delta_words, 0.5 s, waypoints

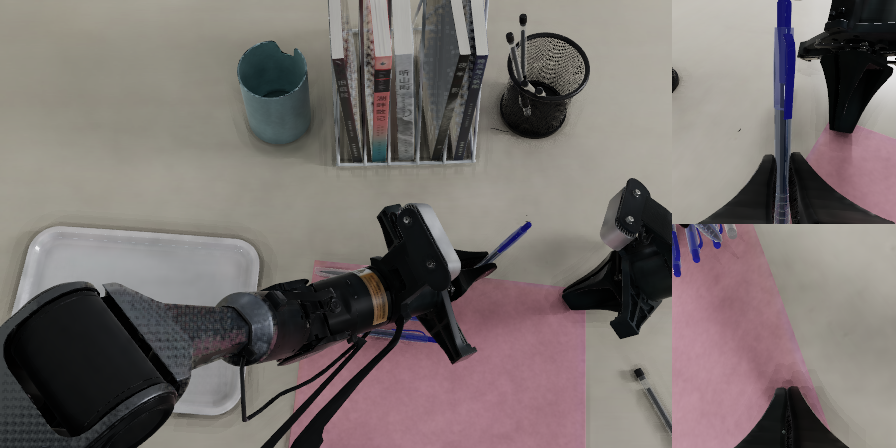R 239 839 283, -69 72 -4, 41 44 80, 0. L 126 781 296, 82 42 39, 41 4 -91, 7. Camera 853, -2 92 40, 100 2 0

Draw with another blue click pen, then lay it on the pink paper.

R right 2 down 5 tipright 1 L right 7 down 18 near 6 tipnear 1 cw 1 tipright 2 close 7
